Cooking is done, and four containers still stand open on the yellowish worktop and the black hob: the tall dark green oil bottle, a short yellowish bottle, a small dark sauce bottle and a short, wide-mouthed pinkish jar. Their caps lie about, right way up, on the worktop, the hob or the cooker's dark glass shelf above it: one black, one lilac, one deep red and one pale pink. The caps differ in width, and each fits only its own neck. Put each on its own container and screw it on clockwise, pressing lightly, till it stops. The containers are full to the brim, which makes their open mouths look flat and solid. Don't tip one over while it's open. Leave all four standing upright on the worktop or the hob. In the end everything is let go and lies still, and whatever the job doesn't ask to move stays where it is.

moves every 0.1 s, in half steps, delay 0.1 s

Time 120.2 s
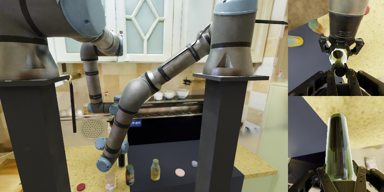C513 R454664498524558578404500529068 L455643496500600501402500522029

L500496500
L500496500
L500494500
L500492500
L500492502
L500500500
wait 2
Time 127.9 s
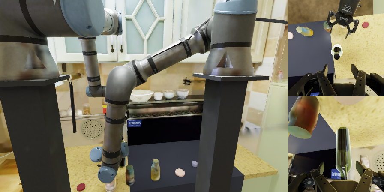C513 R457659469520551583403501523087 L455615496500600501400500494069

R591504379527468496500
R568498418521476497500
R545496451514484500500
R524498476508492499500
R514498488
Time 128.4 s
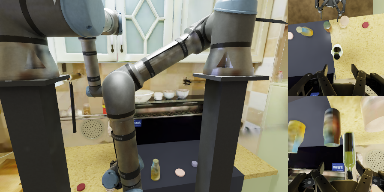C513 R469660451508540591400501509087 L455616496500600501400500494069

R507500495
R505500497
hold
hold
R506514491500498500500
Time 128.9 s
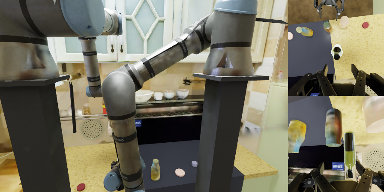C513 R470660450508539592400501508087 L455616495500600501400500494069

R511550471504494501500
R521594449508488501500
R534628431512482502500
R543638428514480502500
R543618438514482502500
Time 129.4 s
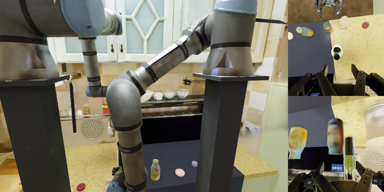C513 R472669445504536593400501504087 L455616495500600501400500494069

R533582459510486502500
R522550475506490501500
R512526488504494501500
R505512495
R502506498
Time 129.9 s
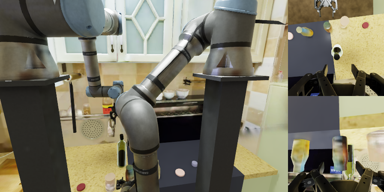C513 R477681439497532595400500497087 L455616495500600501400500494069

hold
hold
hold
L480516497500492500500
L424564483500468500500
L345632456498436500500
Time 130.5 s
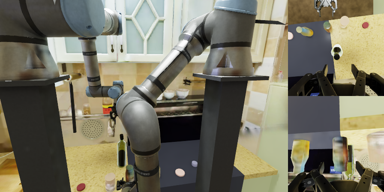C513 R477682439496531595400500496087 L454616495500600501400500493069

L267706412498400500500
L297680417498412500500
L349636432500432500500
L330664388500416500500
L307702334500390500500
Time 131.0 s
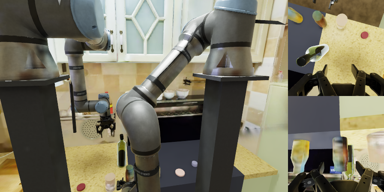C513 R477682439496531595400500496087 L428639486500600500410500455069

L335674349500404500500
L378632378500428500500
L386642343500416500500
L394654310500404500500
L414630335500418500500
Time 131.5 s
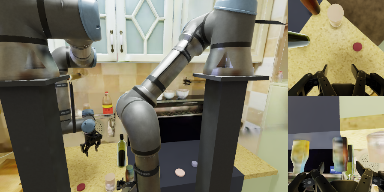C513 R477682439496531595400500496087 L405663466500600500439500421069

L430626328498416500500
L453598358498434500500
L471568398500452500500
L485542435500470500500
L492524464500484500500
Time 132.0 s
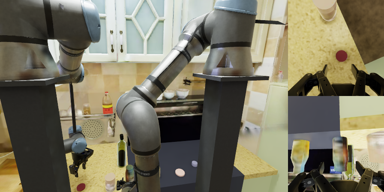C513 R477682439496531595400500496087 L395680443500600500474500403069

L497512483500492500500
L499506492
L499502496
hold
hold
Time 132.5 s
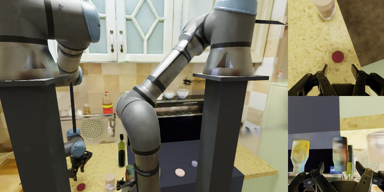C513 R477682439496531595400500496087 L394682439500600500479500402069

L500516500
L502552502
L504596503
L508632503
L510644500
L511626498
L509588497
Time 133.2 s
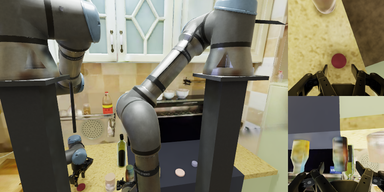C513 R477682439496531595400500496087 L395696440500600500480500402069

L507554497
L504528499
L504514499
L502508498
L502504498
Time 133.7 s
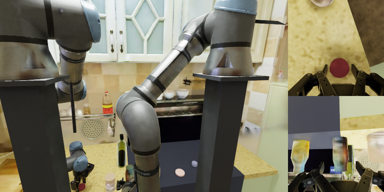C513 R477682439496531595400500496087 L395704440500600500480500402069

hold
hold
hold
hold
L500496500500500500480
L500494500500500500480
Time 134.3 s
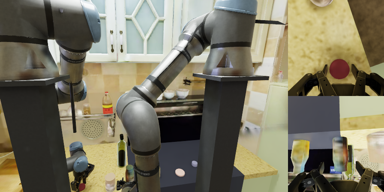C513 R477682439496531595400500496087 L396705439500600500480500402069

L498494502500500500480
L495492505
L495490505500500500488
L497488504
L495476505500500500460
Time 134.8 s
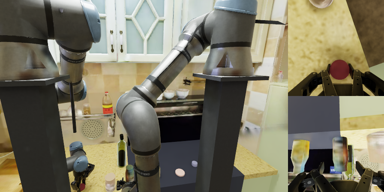C513 R477682439496531595400500496087 L396704439500600500480500402054

L495464505500500500460
L515426507502492500460
L535390508502482500490
L565366509502468500490
L592354509502458500490
